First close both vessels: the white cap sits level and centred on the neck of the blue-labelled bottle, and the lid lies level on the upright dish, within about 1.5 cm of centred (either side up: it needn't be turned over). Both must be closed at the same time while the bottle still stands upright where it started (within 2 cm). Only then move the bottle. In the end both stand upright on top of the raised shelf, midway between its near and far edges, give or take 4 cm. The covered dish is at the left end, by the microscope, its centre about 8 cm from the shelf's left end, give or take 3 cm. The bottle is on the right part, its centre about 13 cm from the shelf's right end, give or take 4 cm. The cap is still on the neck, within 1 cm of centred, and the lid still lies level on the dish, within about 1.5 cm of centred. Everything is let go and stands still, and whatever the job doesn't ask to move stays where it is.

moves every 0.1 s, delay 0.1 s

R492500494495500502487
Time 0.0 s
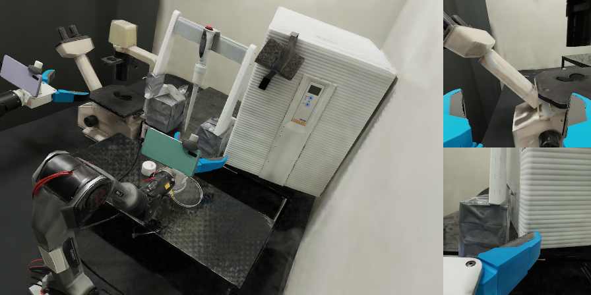C534 R521637447541496591591505459148 L397647512540499592591510461147

R483501488490499503487
R473502479483499505474
R467502474479498506480
R464503471477497506471
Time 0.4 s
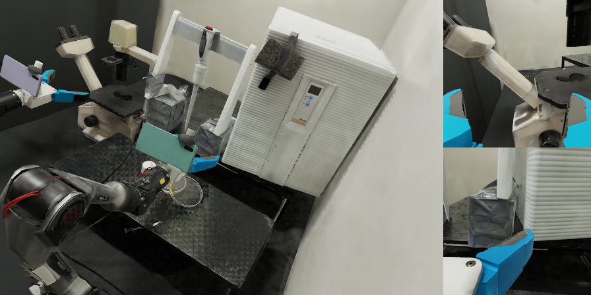C534 R514638441539513591592503460117 L397647512540499592591510461147

R464503470477496507480
R463505469477495507479
R463506469477494507488
R462508469477494507488
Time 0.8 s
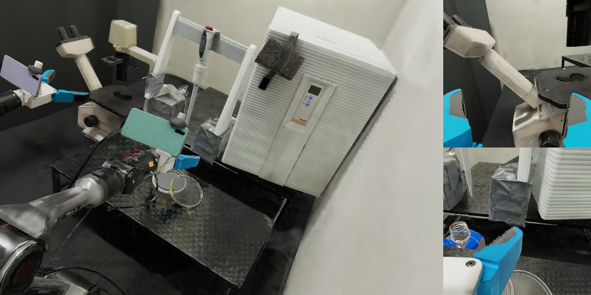C534 R502640432533539586593500464087 L397647512540499592591510461147

R461508469477493507493
R462508469478493507490
R465509468479493506493
R471507474483493504494
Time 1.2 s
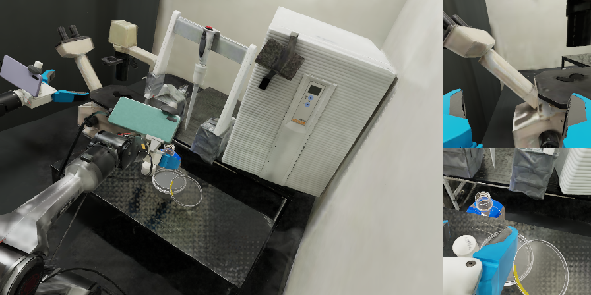C534 R490642423522561576596500472075 L397647512540499592591510461147

R477507480486494503500
R487505489491496502500
R493503495495498501500
R497500498
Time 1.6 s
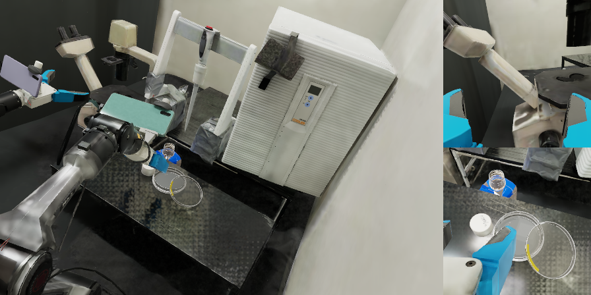C534 R484644418517570569597500476072 L397647512540499592591510461147

R498499500
R499498500
R499498500
hold
hold
R500498500
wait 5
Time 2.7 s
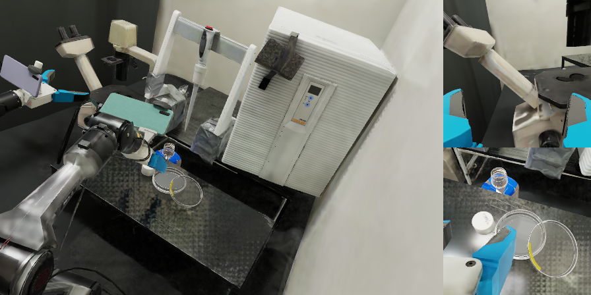C534 R484644418516571569597500477072 L397647512540499592591510461147

hold
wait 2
R489508500500496500500
R478516499500492500500
R474523499500491500500
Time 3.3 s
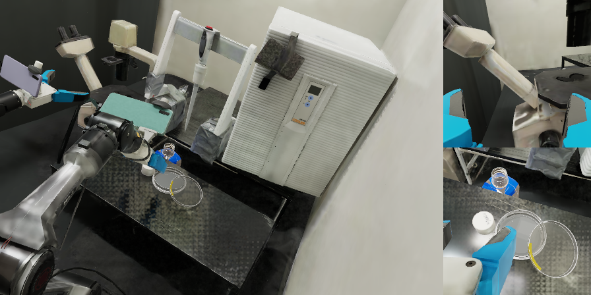C534 R480647417513572568598500481072 L397647512540499592591510461147

R475524499501492500500
R484522501502495500500
R491520502503497500500
R497512507503499500500
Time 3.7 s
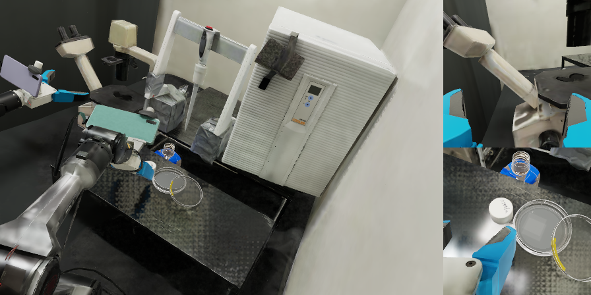C534 R475655417509572568599500487072 L397647512540499592591510461147

R499504511503499500500
R498499515503499500500
R498500517
R497499520
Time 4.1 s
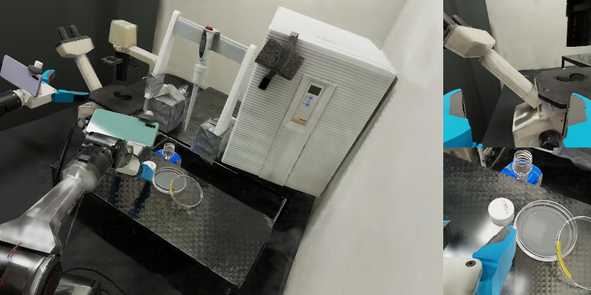C534 R474657421508571570599500489072 L397647512540499592591510461147

R496498522501499500500
R498498523
R499498524501499500500
R499498523
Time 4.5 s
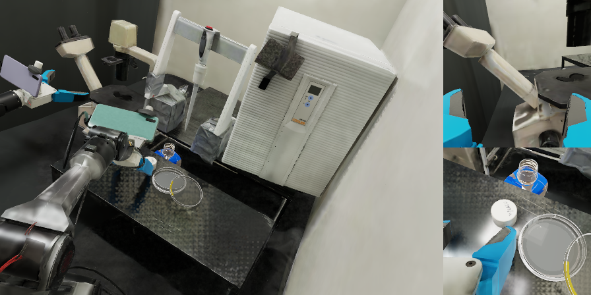C534 R473657427507571570599500490072 L397647512540499592591510461147

R499498522501499500500
R502491510
R503484499501501500500
R510476493501503500500
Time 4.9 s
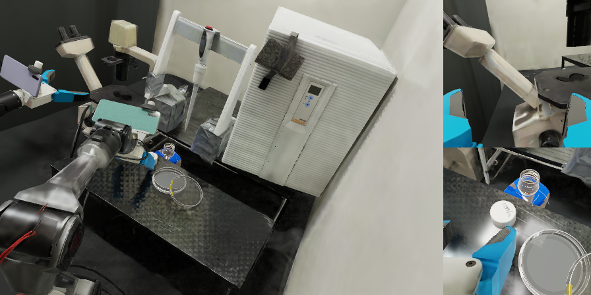C534 R473655431506571570600500491072 L397647512540499592591510461147

R518471491501506500500
R520471493502507500500
R518475494502506500500
R511485496501504500500
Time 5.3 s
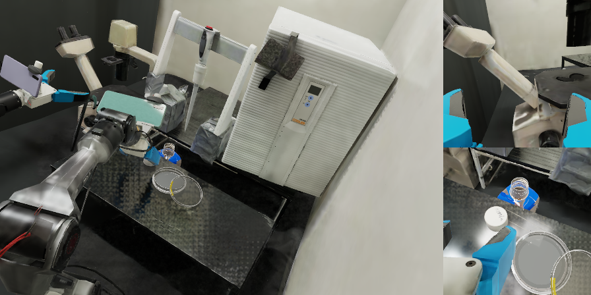C534 R478648430510571570599500486072 L397647512540499592591510461147

R508492496
R504496497
R504497498
R504496498
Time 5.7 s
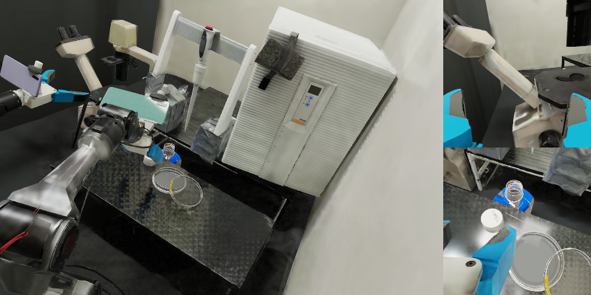C534 R479646429511571569599500485072 L397647512540499592591510461147

R503496498
R503496499
R503496499
R503496499
R503497499
R503497499
R503497499
R503497499
R503497499
R503497499
R503497499
R502498499
R502498499
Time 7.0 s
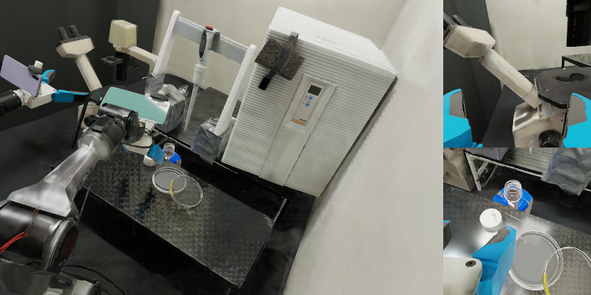C534 R479646429511571570599500484072 L397647512540499592591510461147

R501498499
R501498499
R501498499
R501498499
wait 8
R503505510
R507510521501501500500
R509515527
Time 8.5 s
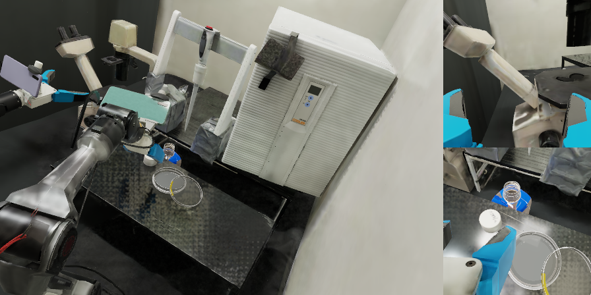C534 R480646430512571570599500483072 L397647512540499592591510461147

R509517530
R507519524
R505521518
R502521513
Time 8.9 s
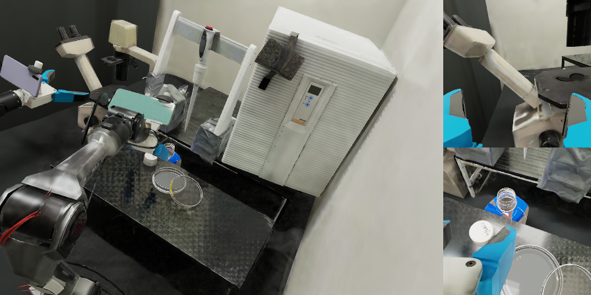C534 R483651438513570570598500482072 L397647512540499592591510461147

R502520511
R500515508
R500510505
R499507503500500501495
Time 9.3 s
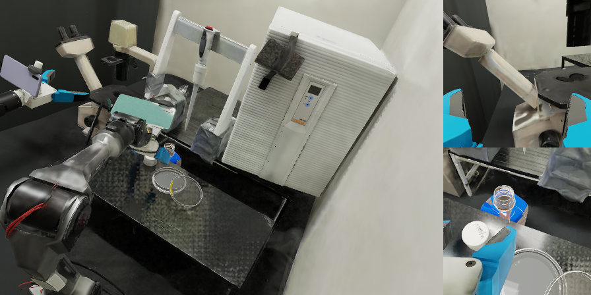C534 R484654439513570570598499482072 L397647512540499592591510461147

R499506503500500501495
R499505503500500501492
R499505503500500501492
R499505502500500501492
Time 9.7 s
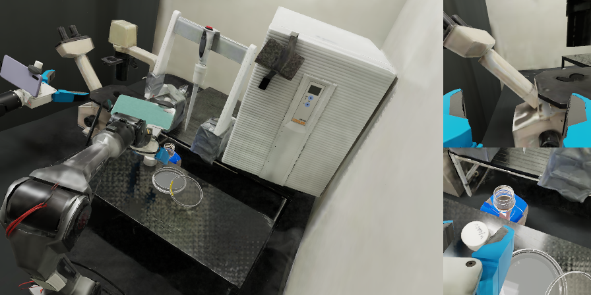C534 R484654440513570570598499482061 L397647512540499592591510461147

R498505503500500501492
R498506502499500501492
R498505502500500501492
R498505503500500501492
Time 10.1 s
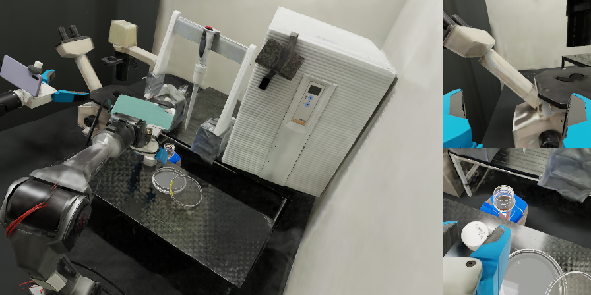C534 R484655440513570570598499482050 L397647512540499592591510461147

R498505503499500501492
R498505503500500501492
R498505502500500501492
R498505502500500500492
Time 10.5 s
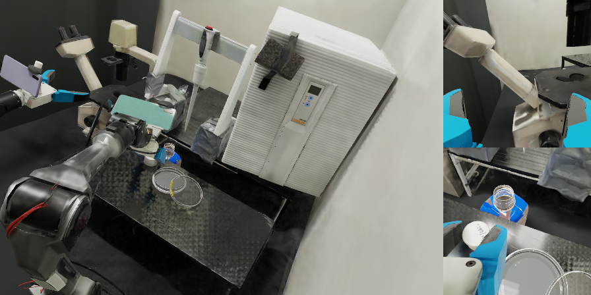C534 R484655440513570570598500482040 L397647512540499592591510461147

R498505502499499500492
R498505502499499500495
R498505502499499500495
R497492502499499500506
